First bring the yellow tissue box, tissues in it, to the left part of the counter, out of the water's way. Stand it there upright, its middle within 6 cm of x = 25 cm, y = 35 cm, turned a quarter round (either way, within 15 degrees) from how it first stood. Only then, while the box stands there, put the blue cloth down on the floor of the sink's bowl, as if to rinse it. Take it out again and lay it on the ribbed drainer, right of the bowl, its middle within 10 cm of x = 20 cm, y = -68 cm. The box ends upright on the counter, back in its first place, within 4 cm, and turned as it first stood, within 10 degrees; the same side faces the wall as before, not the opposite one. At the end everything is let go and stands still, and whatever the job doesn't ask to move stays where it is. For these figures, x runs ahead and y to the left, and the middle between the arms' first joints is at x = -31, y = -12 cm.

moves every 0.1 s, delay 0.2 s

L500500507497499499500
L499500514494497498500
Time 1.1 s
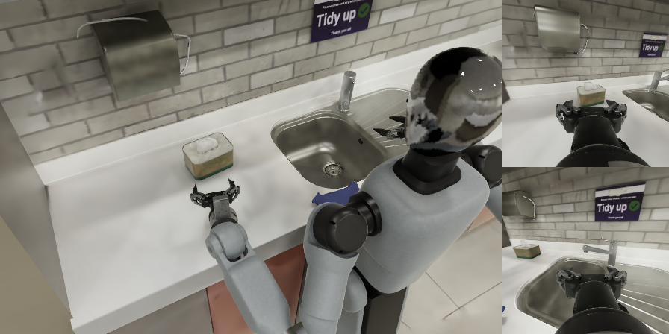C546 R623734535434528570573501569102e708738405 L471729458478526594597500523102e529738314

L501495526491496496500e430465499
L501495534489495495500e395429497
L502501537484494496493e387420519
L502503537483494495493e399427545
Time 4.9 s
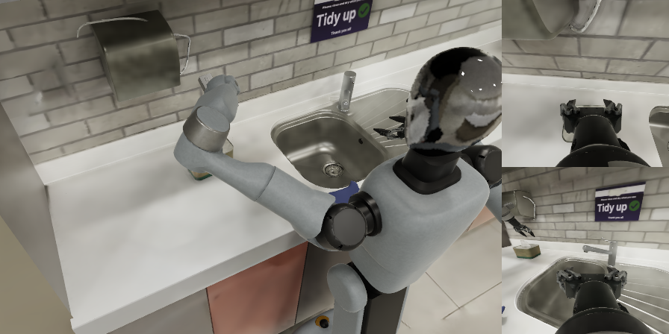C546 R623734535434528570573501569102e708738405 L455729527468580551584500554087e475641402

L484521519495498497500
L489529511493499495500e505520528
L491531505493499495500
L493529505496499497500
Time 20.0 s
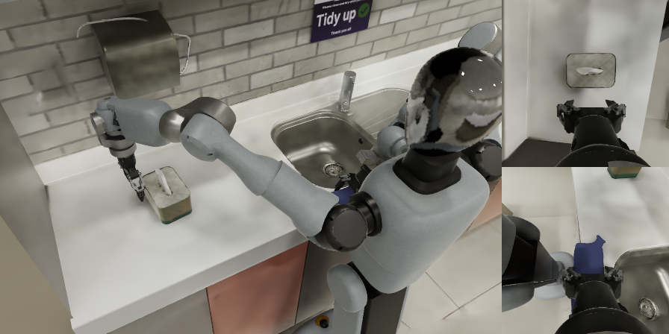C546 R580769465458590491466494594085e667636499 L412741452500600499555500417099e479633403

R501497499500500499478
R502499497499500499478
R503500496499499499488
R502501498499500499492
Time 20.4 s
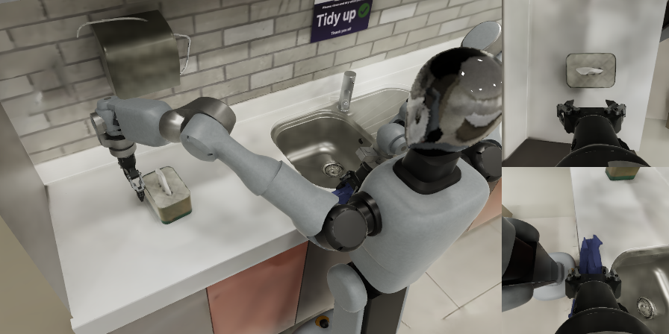C546 R580768466458590491467493594057e668635498 L412741452500600499555500417099e479633403

R502501500
hold
hold
hold
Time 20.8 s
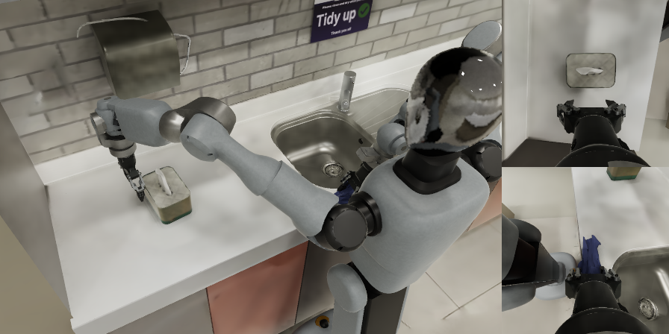C546 R580767465458590490466494594050e668634498 L412741452500600499555500417099e479633403

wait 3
R501491504500500500495
R500481507500500500506
R496470522501504501506
R495465535500508501506
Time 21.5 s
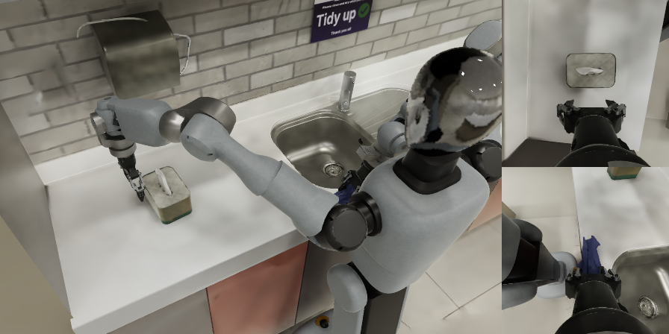C546 R581766466459591490466495594047e670633496 L412741452500600499555500417099e479633403

R494476542500510501500
R496491542500512501506e506493492
R499498539500512500500e500495496
R500499526500507500506
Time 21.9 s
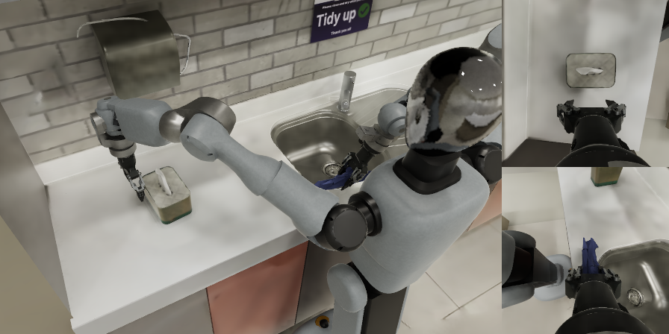C546 R580756478458590494477496597043e678628489 L412741452500600499555500417099e479633403

R500499526500507500500
R500500531499510500506
R499500539499512500500e495497500
R499500526500508500506e492494499
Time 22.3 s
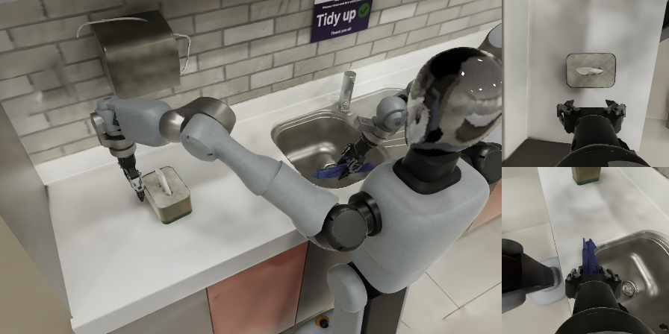C546 R580756491457590499491497600038e678627489 L412741452500600499555500417099e479633403

R500500526500508500500
R499501532499510500506
R500502540500513500500
R500501525500508500506
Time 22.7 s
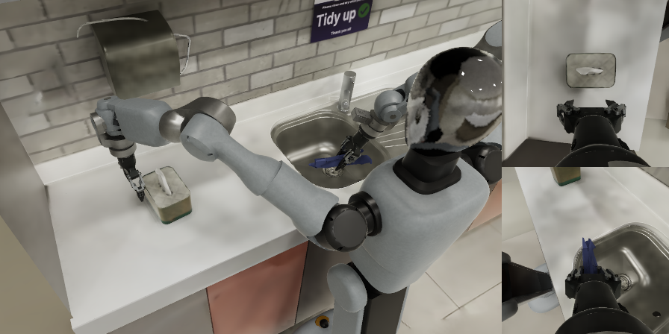C546 R580756501458591503503498600035e677627489 L412741452500600499555500417099e479633403

R499505523499509500500e490499504
R498509529498513500506e486501507
R499509529500511500500
R498513525500513501500
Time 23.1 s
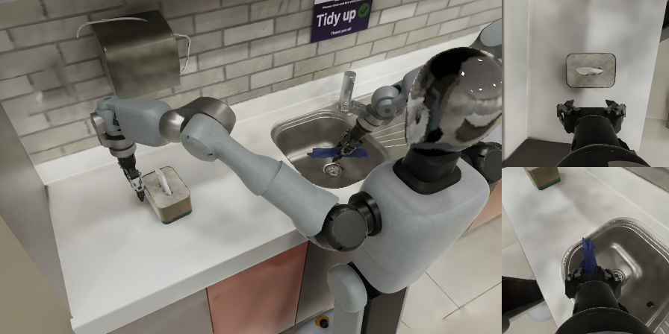C546 R580757512459591508518500598032e675628491 L412741452500600499555500417099e479633403

R496519525499517501506
R493525520498518501500
R491528516499518501500
R492532511499518501506
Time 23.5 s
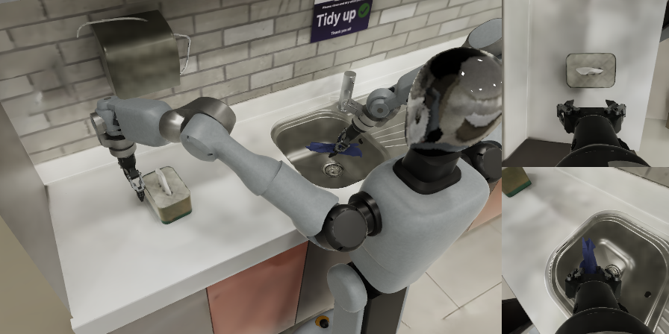C546 R580764523461591516540501592030e670632495 L412741452500600499555500417099e479633403

R491533508498518502500
R491533507498518502500
R491533508498518501500
R492534507499516501500
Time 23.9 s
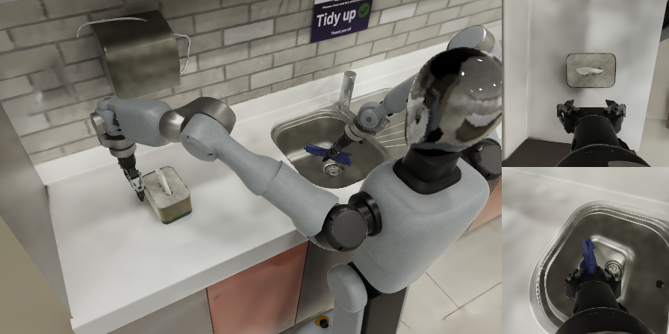C546 R577777528465590524563504577028e663641503 L412741452500600499555500417099e479633403

R492535507499514502506
R494530504499511501500e490530512
R496527503500507500500
R495524501500504501500
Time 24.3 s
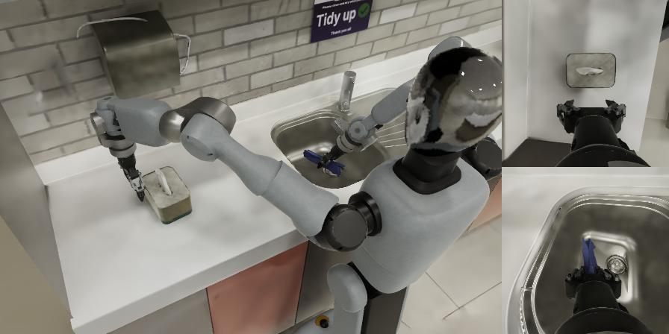C546 R575792532470590531580506560027e655653509 L412741452500600499555500417099e479633403

R497523501
R497518501499502501500
R496514501
R497508501
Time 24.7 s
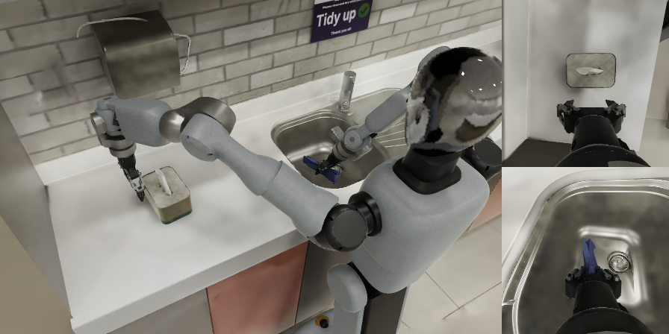C546 R574801532471591531582507556027e652661511 L412741452500600499555500417099e479633403

R496506500
R496506500
R497507500
R497506500
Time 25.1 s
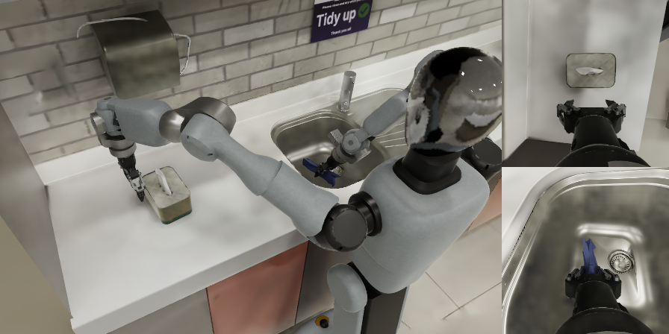C546 R574804532471591531583507556027e650664512 L412741452500600499555500417099e479633403

R497506500
R497507500
R498504500
R498501500
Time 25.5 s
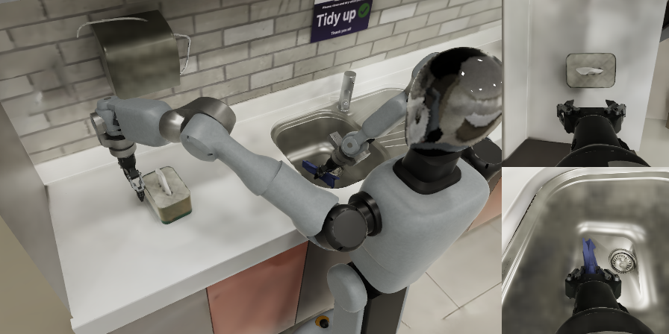C546 R574807532471591531583507556027e649666513 L412741452500600499555500417099e479633403

R498499500
R498499500
R498499500
R498500500
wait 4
R499502500
R499504500
R500506500
R500506500
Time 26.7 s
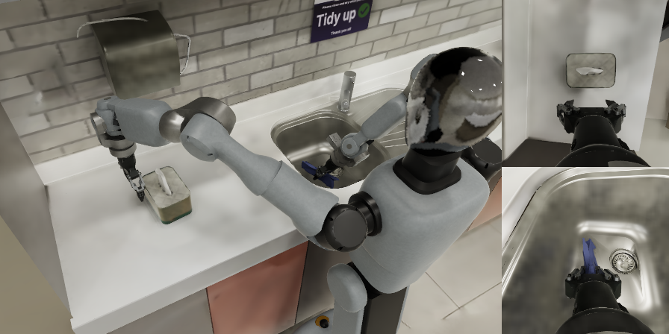C546 R573808532471590531583507556027e649668513 L412741452500600499555500417099e479633403

R500506500
R500506500
R501506500
R501506500
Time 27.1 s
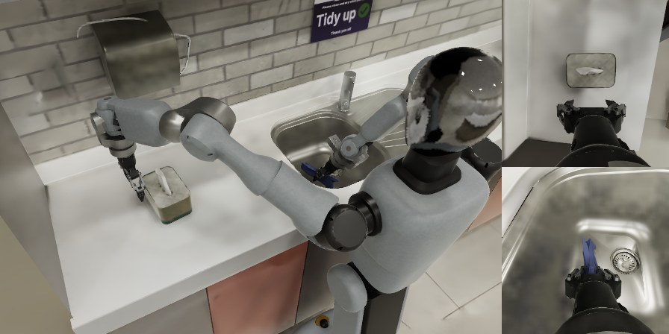C546 R573810532471590531583507556027e648669513 L412741452500600499555500417099e479633403

R501506500
R501506500
R501505500
R501505500
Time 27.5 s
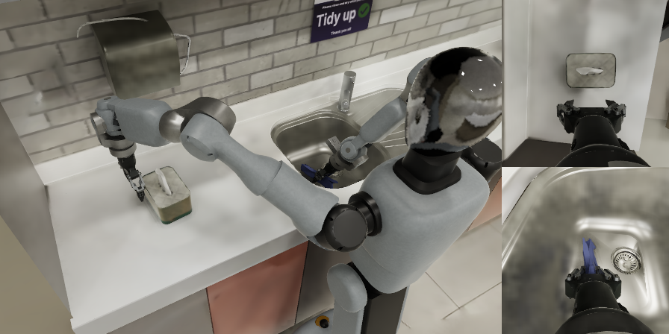C546 R573812532471590531583508556027e647671513 L412741452500600499555500417099e479633403

R501503500500500500540
R501502500500500500540
R502501500500500499540
R502501500500500499540
